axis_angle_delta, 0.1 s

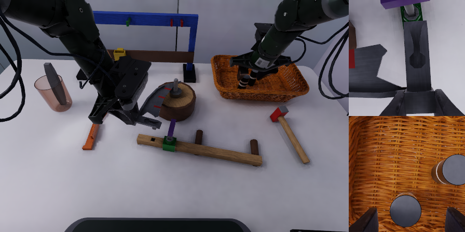R 458 -262 87, 35 1 -94, 4 -100 1, 55. L 271 71 105, -9 -34 -94, -96 26 0, 24. Camera -19 -18 439, 65 -3 -76, 0 -100 3

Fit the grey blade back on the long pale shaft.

right position: -2.6 0.6 2.2; rotation: -0.17 0.33 0.93 5.8; gripper: 5.6
left position: -1.0 3.2 0.2; rotation: 0.16 -0.02 0.99 9.0; gripper: 0.0
